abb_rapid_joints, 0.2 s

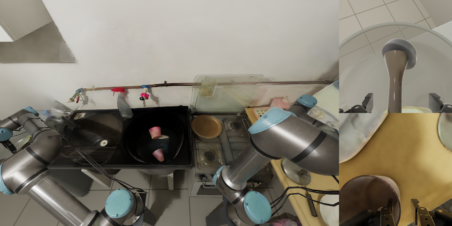R joints 40 -81 109 -125 -89 -108, 451 -637 161, 8 -8 -99, -84 53 -11, 32. L joints 148 -32 39 -105 -74 86, 297 1172 128, -16 28 -95, 47 87 18, 88. Camera -106 58 970, 66 4 -75, 3 -100 -2
T_ROB_R: MoveAbsJ [40.1,-80.9,109.3,-124.7,-89.1,-107.7], vmax, fine, tool0;
T_ROB_R: g_MoveTo 32.1;
T_ROB_L: MoveAbsJ [148.1,-32.1,38.5,-105.4,-73.5,86.0], vmax, fine, tool0;
T_ROB_L: g_MoveTo 87.6;

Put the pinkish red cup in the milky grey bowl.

T_ROB_R: MoveAbsJ [40.2,-82.7,107.8,-121.7,-89.2,-107.7], vmax, fine, tool0;
T_ROB_R: g_MoveTo 32.4;
T_ROB_L: g_MoveTo 87.5;
